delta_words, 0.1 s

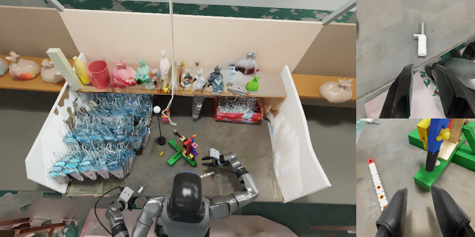R 151 1039 394, -89 46 5, 11 11 99, 27. L -235 1067 211, 37 74 56, 84 0 -54, 25. Camera 1120, 0 83 56, 100 -1 0

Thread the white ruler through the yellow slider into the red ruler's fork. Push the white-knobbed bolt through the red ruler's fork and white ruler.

R left 10 down 12 near 33 tipaway 3 ccw 11 tipright 10 close 1 L right 0 close 1
